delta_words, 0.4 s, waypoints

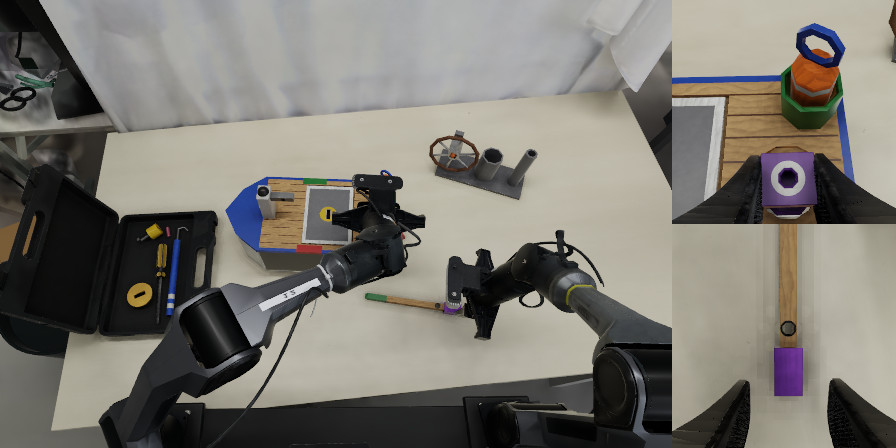R 236 795 226, -26 97 4, 16 0 99, 41. L 69 713 387, 3 73 69, 100 0 -4, 26. Camera 866, -1 90 45, 100 1 0

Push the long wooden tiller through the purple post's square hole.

R left 5 down 54 away 1 tipaway 0 close 1 L left 1 cw 14 close 26
